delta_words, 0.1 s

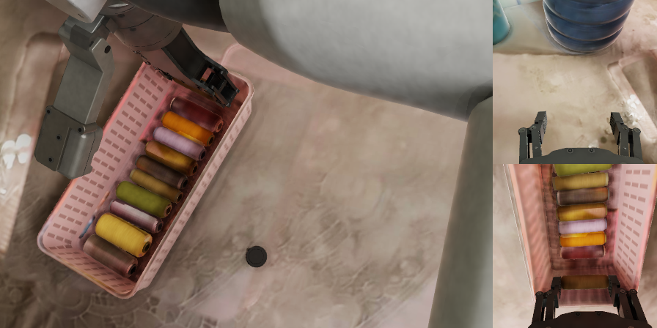R -178 637 235, 0 100 0, -86 0 52, 54. L -587 452 197, 45 60 67, 84 -1 -55, 72. Camera 692, -19 95 23, 98 20 0

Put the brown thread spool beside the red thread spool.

R down 22 near 1 tipaway 0 close 5 L open 1
